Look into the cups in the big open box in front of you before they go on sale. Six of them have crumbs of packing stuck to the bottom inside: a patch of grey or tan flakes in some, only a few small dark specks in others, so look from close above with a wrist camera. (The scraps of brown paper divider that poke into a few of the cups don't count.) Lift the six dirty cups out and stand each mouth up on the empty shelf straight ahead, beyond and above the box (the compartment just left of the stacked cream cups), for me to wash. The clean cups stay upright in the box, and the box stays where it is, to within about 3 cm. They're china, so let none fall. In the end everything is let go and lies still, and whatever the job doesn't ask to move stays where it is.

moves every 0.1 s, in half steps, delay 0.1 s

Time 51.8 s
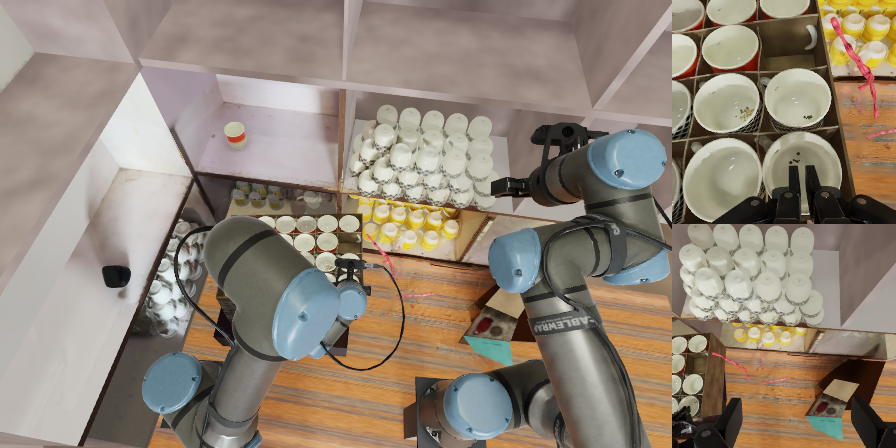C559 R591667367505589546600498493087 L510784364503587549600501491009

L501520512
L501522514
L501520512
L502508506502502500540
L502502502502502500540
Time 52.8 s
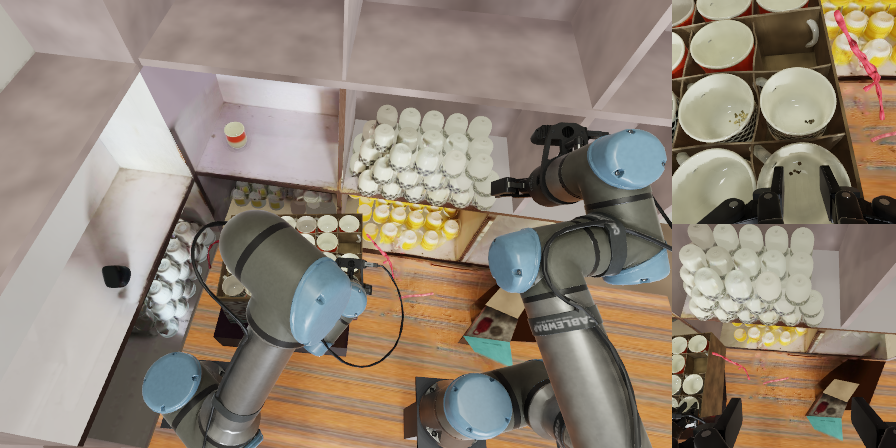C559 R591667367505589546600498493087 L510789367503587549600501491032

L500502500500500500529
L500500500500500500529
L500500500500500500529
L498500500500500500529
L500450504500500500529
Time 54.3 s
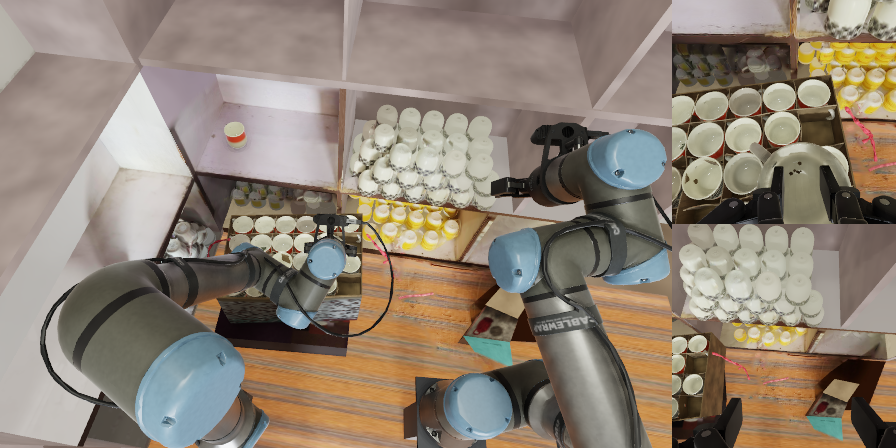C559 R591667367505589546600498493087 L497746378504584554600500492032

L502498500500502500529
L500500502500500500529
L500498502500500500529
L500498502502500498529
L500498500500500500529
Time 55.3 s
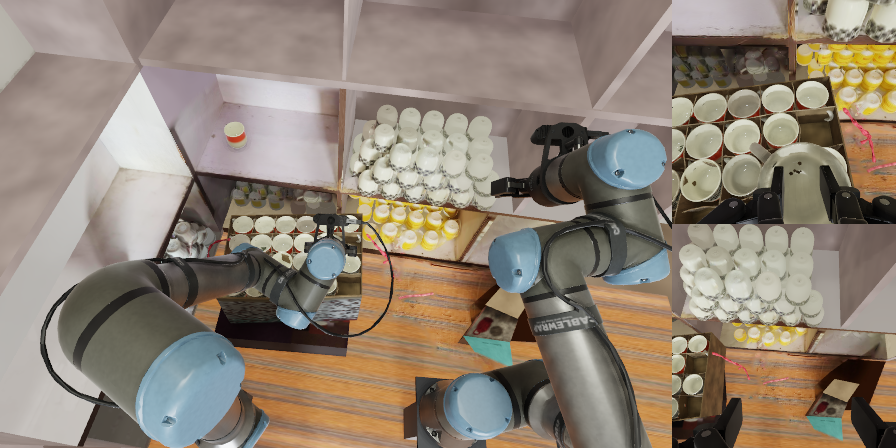C559 R591667367505589546600498493087 L498746378505584554600500491032

L499498516500500500529
L501496560500500500529
L498494624498500502529
L485498688496500502529
L461500736496500500529
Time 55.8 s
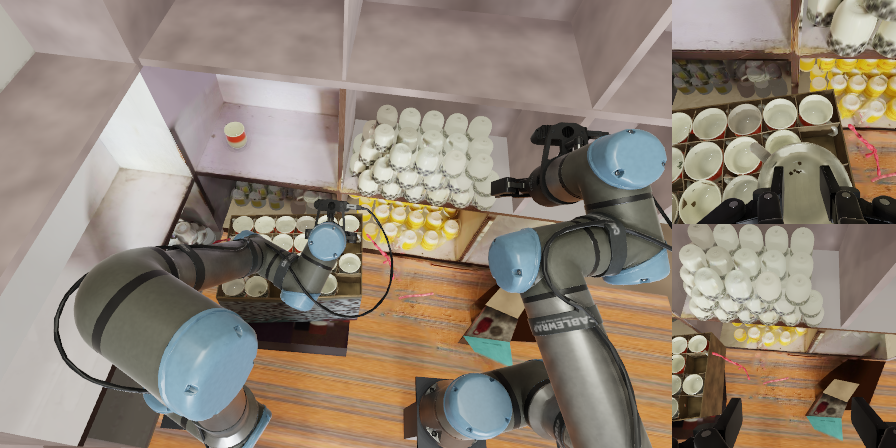C559 R591667367505589546600498493087 L498745387505584554600500491032

L427506771498500500529
L389512787498500500529
L417512684498500500529
L394516675500500500529
L365520686502500500529
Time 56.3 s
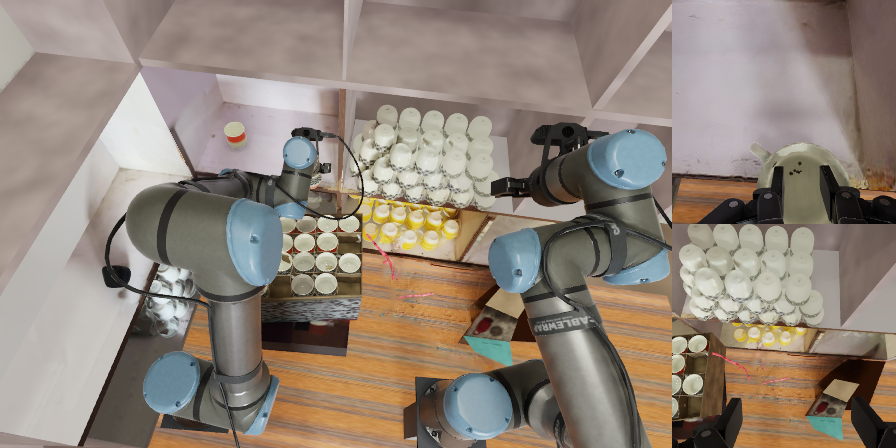C559 R591667367505589546600498493087 L480747446505585552600500491032

L376516664502500500529
L376522632500500498529
L370522620502500500529
L339524639504500500529
L400518579502500500529
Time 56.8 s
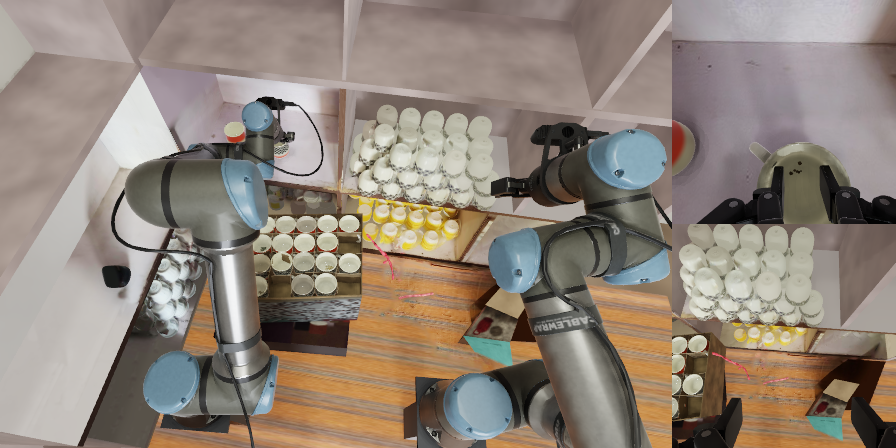C559 R591667367505589546600498493087 L453750479505584553600500491032

L454508534500500500529
L490504508500500500529
L500502500500500500529
L500502500500500500529
L500502500500500500529
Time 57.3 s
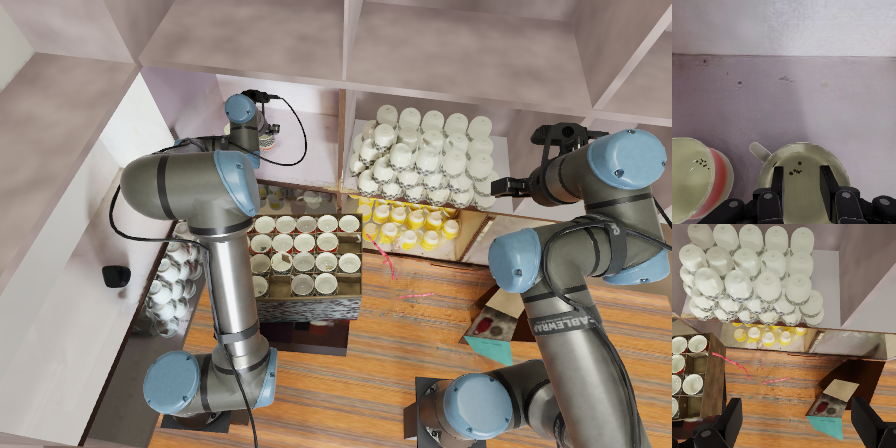C559 R591667367505589546600498493087 L440752489505584554600500491032

L500502500500500500529
L500502500500500500529
L500504500500500500529
L500506500500500500529
L500506500500500500529
L500506498500500500529
L500506498500500500529
L500506500500500500529
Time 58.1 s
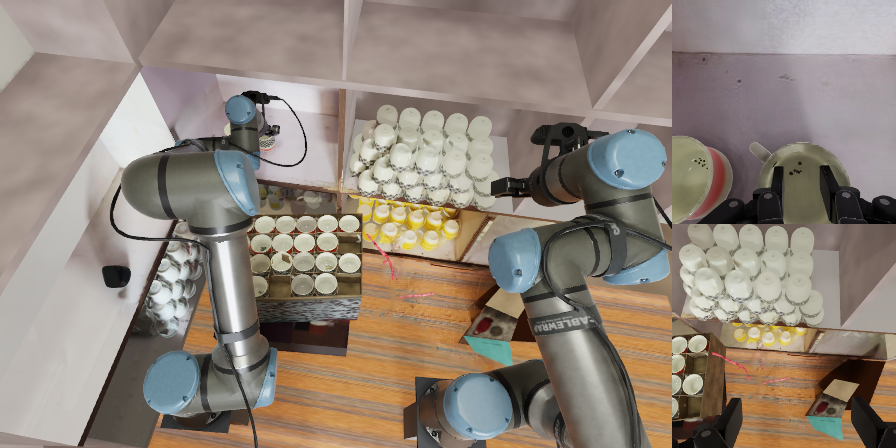C559 R591667367505589546600498493087 L440753489505584554600500491032

L500506500500500500529
L500506500500500500529
L500504500500500500529
L500506500500500500529
L500500500500500500529
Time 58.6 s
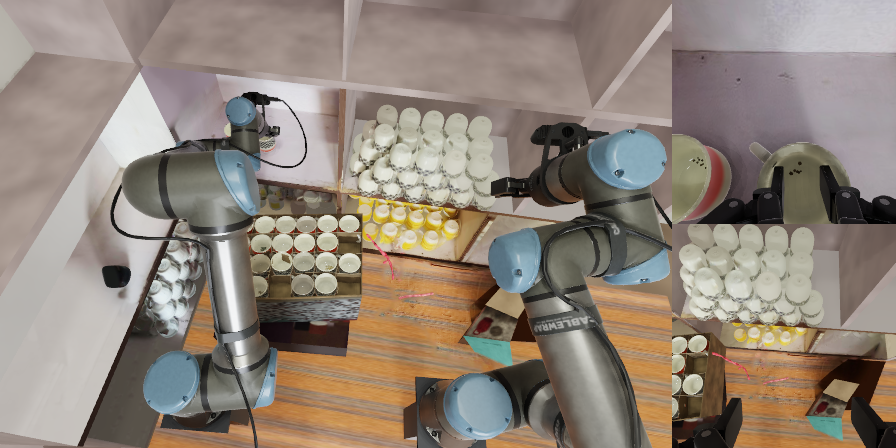C559 R591667367505589546600498493087 L440754489505584554600500491032

L500500500500500500529
L500500498500500500529
L500498500500500500529
L500498500500500500529
L500498500500500500496
hold
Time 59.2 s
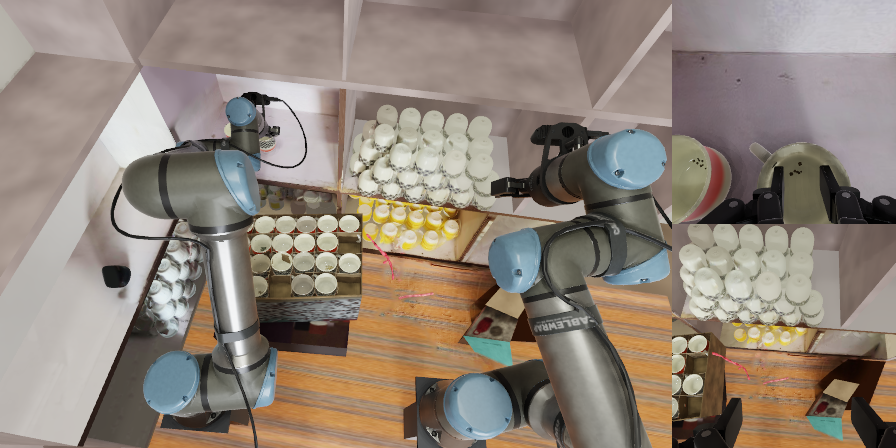C559 R591667367505589546600498493087 L440754489505584555600500491032

hold
L500496500
L500494498500500500479
L500494496500500500480
L497464476500500500481
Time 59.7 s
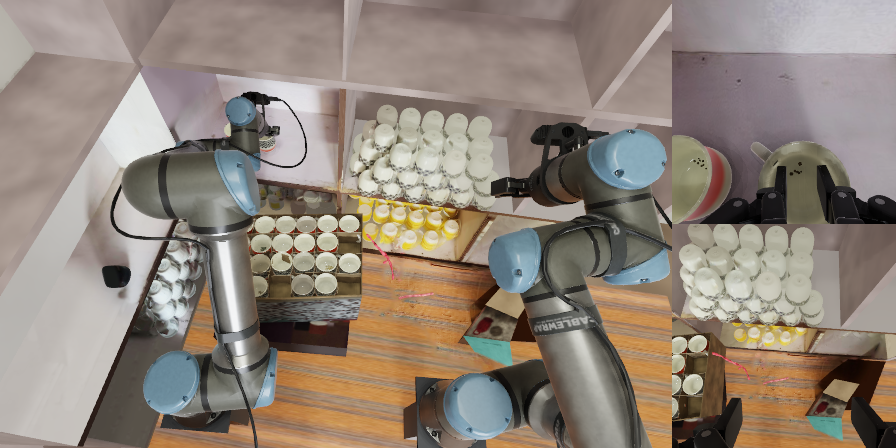C559 R591667367505589546600498493087 L440753489505584555600500491020

L496436456
L501406432500498500500
L510404420500494500500
L511436444
L505472476
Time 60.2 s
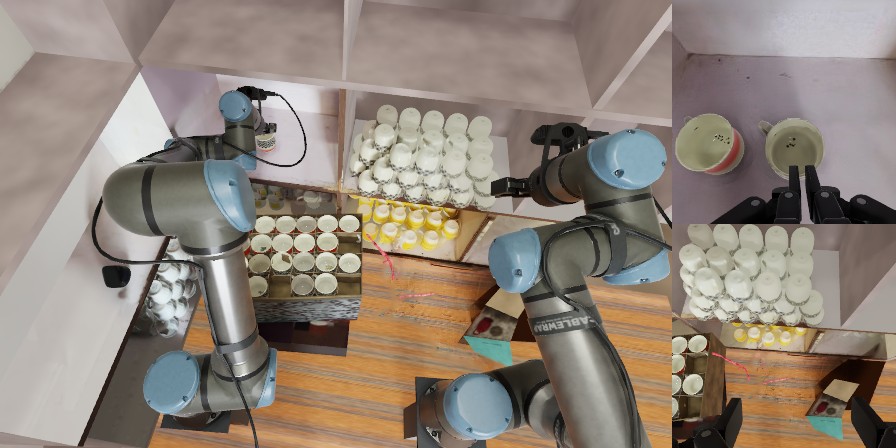C559 R591667367505589546600498493087 L441738477504584555600500493008

hold
hold
L514512491
L556542461498502500500
L612580413494502500500
L657612359492502500500
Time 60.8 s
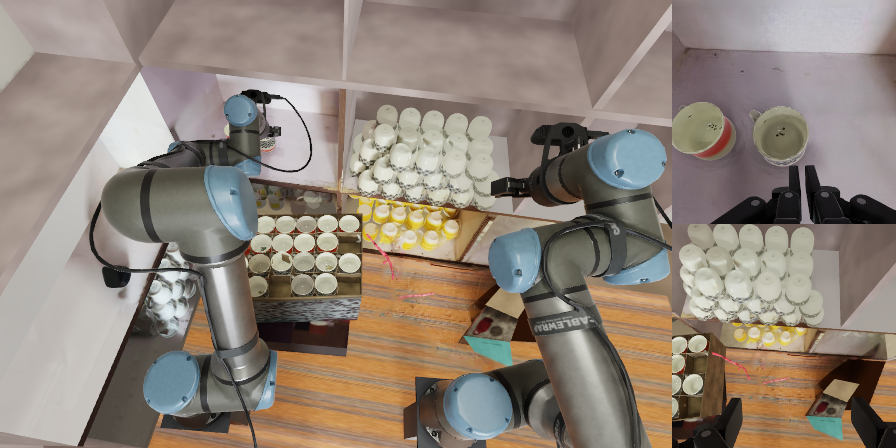C559 R591667367505589546600498493087 L447740471504584554600500493008

L677630310492500500500
L673632268494502500500
L605582343
L586574328496502502500
L575570301
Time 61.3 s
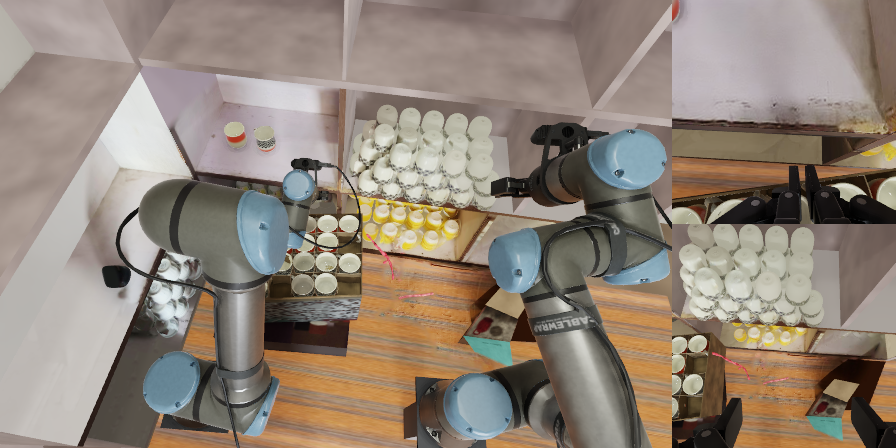C559 R591667367505589546600498493087 L480765431505586550600499492008

L582584234
L547558270500500502500
L520536321
L507520386
L500506450
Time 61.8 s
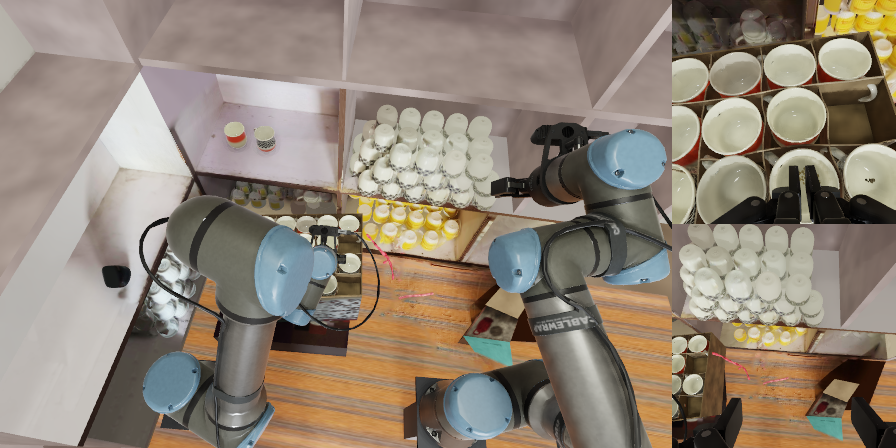C559 R591667367505589546600498493087 L492778386503587549600501491008

L500500490
hold
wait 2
L502510506
L501520512
L502520510
